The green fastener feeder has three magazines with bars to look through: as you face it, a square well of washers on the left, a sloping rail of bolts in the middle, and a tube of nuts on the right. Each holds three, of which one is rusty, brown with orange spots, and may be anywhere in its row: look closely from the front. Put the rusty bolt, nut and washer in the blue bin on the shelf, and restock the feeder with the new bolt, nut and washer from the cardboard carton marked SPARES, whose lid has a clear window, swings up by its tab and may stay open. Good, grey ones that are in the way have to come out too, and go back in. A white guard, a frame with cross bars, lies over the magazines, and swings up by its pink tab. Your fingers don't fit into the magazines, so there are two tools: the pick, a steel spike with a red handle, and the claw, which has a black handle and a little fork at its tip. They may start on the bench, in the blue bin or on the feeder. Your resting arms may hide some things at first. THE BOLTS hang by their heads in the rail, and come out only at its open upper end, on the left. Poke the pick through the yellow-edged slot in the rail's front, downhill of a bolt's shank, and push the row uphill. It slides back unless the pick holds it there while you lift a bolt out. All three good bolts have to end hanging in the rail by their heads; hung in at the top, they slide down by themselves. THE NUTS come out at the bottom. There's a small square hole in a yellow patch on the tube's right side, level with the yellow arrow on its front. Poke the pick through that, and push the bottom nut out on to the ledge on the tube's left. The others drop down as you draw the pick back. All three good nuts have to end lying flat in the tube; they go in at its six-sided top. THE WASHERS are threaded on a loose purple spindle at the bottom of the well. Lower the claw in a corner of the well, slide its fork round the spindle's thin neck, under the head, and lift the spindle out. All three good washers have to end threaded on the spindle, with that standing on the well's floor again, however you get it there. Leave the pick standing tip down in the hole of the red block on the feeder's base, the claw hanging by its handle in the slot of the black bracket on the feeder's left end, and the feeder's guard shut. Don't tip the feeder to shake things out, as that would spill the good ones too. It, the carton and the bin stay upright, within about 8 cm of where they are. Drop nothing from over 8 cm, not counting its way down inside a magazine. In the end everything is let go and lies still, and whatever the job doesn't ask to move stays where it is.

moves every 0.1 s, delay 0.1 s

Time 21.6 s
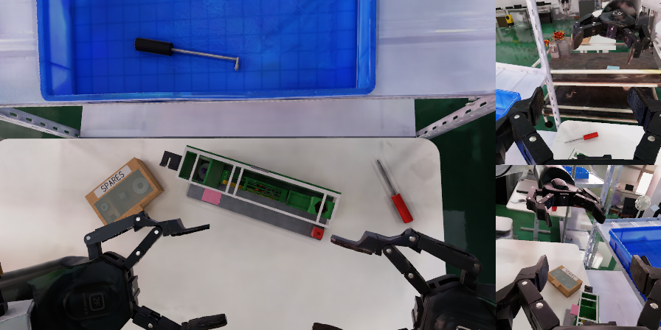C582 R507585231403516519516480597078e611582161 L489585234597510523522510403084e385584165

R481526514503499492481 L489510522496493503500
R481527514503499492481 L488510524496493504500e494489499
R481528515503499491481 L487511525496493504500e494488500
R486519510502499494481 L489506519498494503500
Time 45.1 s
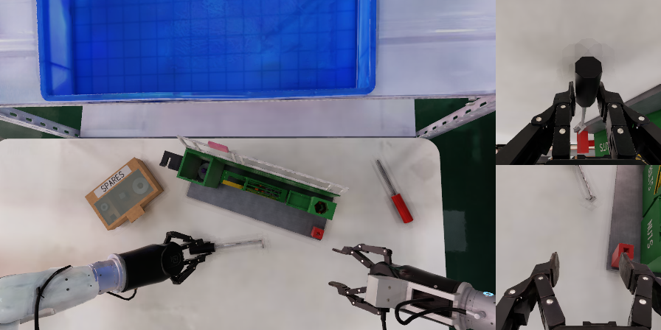C582 R525689215425566508511501599061e606587165 L455711222553584507490498599022e395594170

L497479510511512501490
L497481512512513501490e490487499
L498482512513514502490e491488500
L497483514514514502490
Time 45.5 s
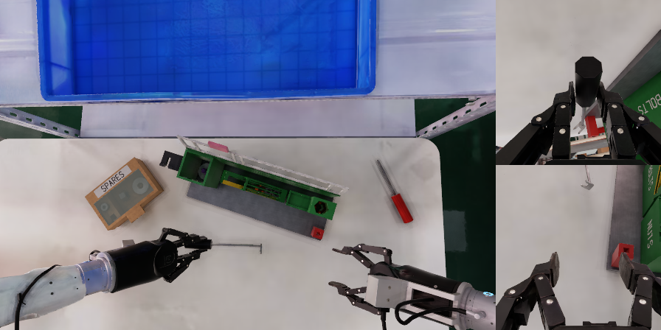C582 R525689215425566508511501599061e606587165 L455704226554583511506483598022e391590169

L498482513514515502490
L499482512513514502490
L500482512513514502490
L500482512514514502490
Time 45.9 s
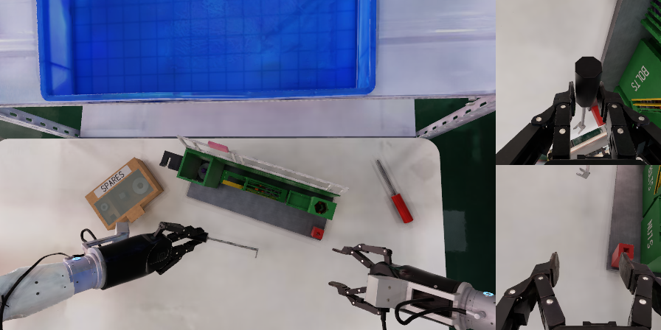C582 R525689215425566508511501599061e606587165 L454697231555582516527464589022e389587168

L500482512514514503490
L500482511513513503490
L499481512514514503490
L499481512514514503490
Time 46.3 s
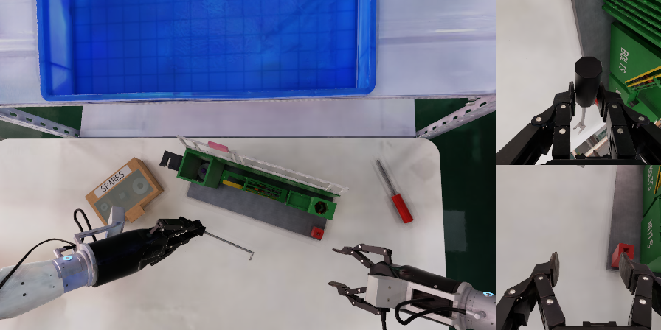C582 R525689215425566508511501599061e606587165 L454690236556580522545449573022e387585167

L501481511513513503490
L502481511514513503490
L501481511514513504490
L500481510514513504490
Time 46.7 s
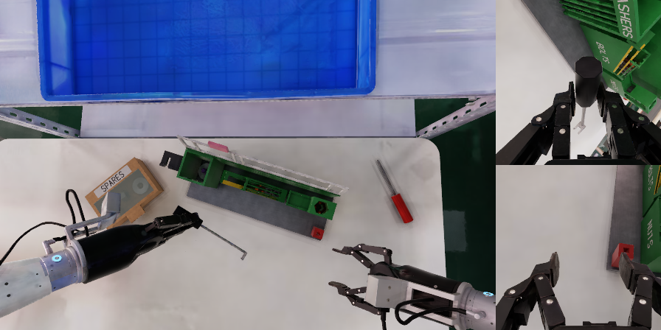C582 R525689215425566508511501599061e606587165 L454682241557577527560438550022e386584167

L501481511514513504490
L501480511514513504490
L502480510514513504490
L501480510514513505490
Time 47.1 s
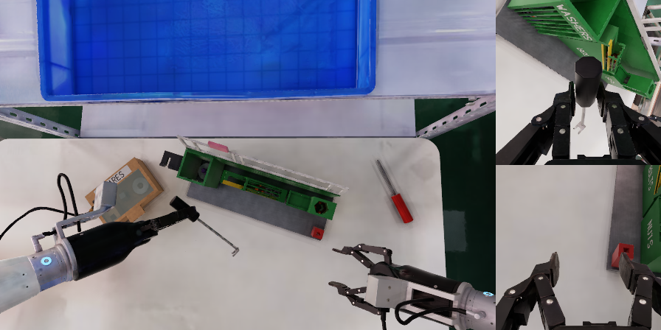C582 R525689215425566508511501599061e606587165 L454675245559575532571434524022e384582166

L502480510514513505490
L503479510515512505490
L502480510515512504490
L502481508514512505490
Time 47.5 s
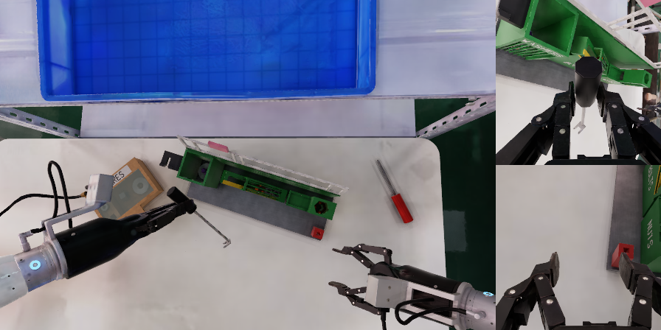C582 R525689215425566508511501599061e606587165 L455666249560571537577437495022e383580165

L502482508513512505490
L503479509515513505490
L502479510515511505490
L503480509514511505490
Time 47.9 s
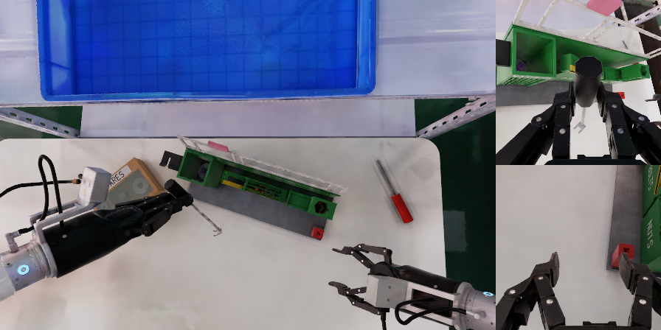C582 R525689215425566508511501599061e606587165 L456659253562567541578446469022e382579164

L503481508514512506490
L503480508515511506490
L504479509516511506490
L504481508515511505490
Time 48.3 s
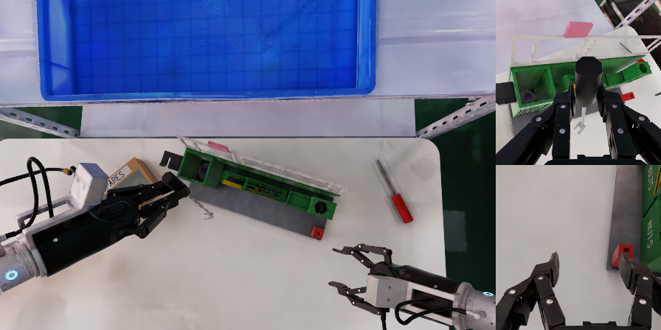C582 R525689215425566508511501599061e606587165 L457651257564563545575462445022e381578164

L504482508514511505490
L504483508514510506490
L506483509515510506490
L505489508514509506490
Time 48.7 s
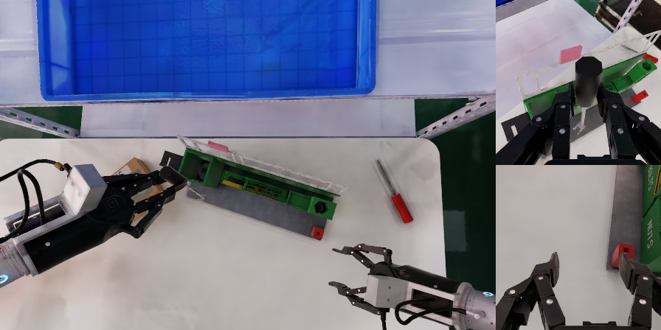C582 R525689215425566508511501599061e606587165 L458644260566558548567483428022e381578163

L504496506511507505490
L505498504508506504490
L505500503506504503490
L503501502505504502490
